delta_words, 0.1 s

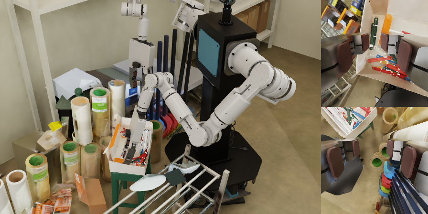R -123 1100 1791, -9 99 -10, -71 1 70, 71. L -173 1256 1368, -29 95 -14, -10 12 99, 36. Camera 1755, 0 56 83, 100 0 0

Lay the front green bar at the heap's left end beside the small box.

R right 1 near 4 ccw 1 close 2 L up 20 away 3 tipleft 1 close 1
